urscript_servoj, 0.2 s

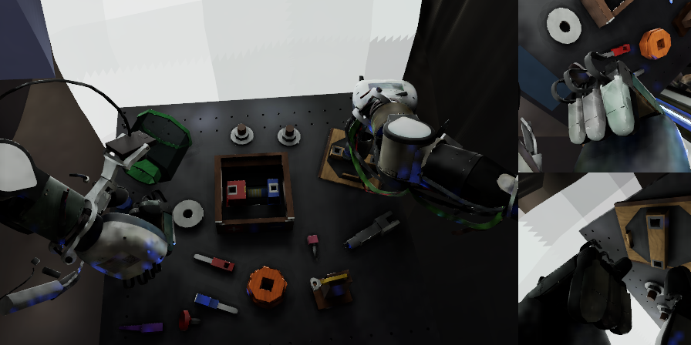R joints -17 -80 80 -68 -50 27, 567 -173 53, 24 53 -82, -91 41 0, 41, tips 40 104 67, 42 37 74, 23 74 2, 36 73 -13, 47 71 -29. L joints 14 -56 78 135 -77 45, 459 183 92, 54 12 -83, -56 -69 -46, 52, tips 34 -111 79, 31 -31 82, 25 -73 17, 41 -70 5, 56 -67 -8. Camera 160 47 690, 50 -6 -86, -13 -99 0
servoj([-0.3010, -1.4044, 1.4003, -1.1951, -0.8791, 0.4692]) # right
rq_move(145) # right
set_thumb([0.040, 0.104, 0.067]) # right
set_index([0.042, 0.037, 0.074]) # right
set_middle([0.023, 0.074, 0.002]) # right
set_ring([0.036, 0.073, -0.013]) # right
set_little([0.047, 0.071, -0.029]) # right
servoj([0.2462, -0.9739, 1.3547, 2.3637, -1.3486, 0.7940]) # left
rq_move(115) # left
set_thumb([0.034, -0.111, 0.079]) # left
set_index([0.031, -0.031, 0.082]) # left
set_middle([0.025, -0.073, 0.017]) # left
set_ring([0.041, -0.070, 0.005]) # left
set_little([0.056, -0.067, -0.008]) # left

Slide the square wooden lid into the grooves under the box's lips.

servoj([-0.3109, -1.4259, 1.4381, -1.1511, -0.8616, 0.4568]) # right
rq_move(150) # right
set_index([0.042, 0.038, 0.074]) # right
rq_move(122) # left
